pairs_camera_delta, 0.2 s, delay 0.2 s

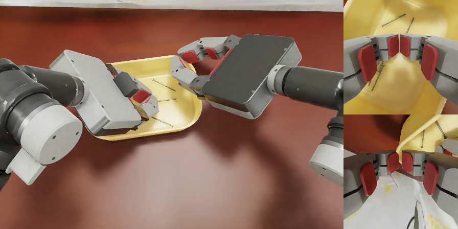R 17 -119 773, -57 -24 79, -63 74 -23, 9. L -52 -33 795, 35 0 94, 54 81 -21, 10. Camera 769, 3 -27 -96

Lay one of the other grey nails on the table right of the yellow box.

R: position x=+0 y=+0 z=+0 rotation rx=-0.1 ry=-0.1 rz=+0.0 | L: position x=+19 y=-3 z=-4 rotation rx=+0.5 ry=+1.5 rz=+2.4 grip=-1
